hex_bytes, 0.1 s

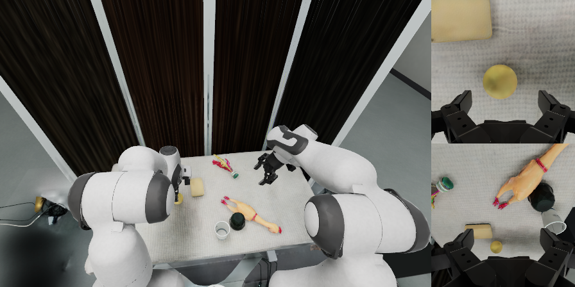R 231 821 603, -50 87 -6, 12 0 -99, 85. L -175 967 592, 0 100 0, 12 0 -99, 85. Camera 1071, 2 71 71, 100 -3 0

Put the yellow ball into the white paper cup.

800800800800800800004800800800800800800017
